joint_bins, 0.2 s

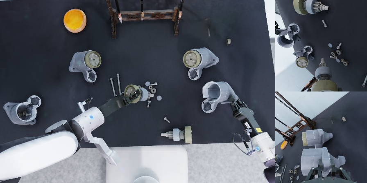R joints -39 46 8 -112 80 7 6, 402 -286 109, 87 37 -33, 8 -77 -63, 19. L joints -76 62 109 -123 46 11 -19, 401 72 153, 55 -60 -58, -1 69 -72, 63. Camera 294 10 868, 16 5 -99, 4 -100 -4

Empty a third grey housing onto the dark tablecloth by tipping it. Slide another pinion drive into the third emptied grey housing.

128 128 128 128 128 128 128 0 127 110 125 133 131 133 123 79
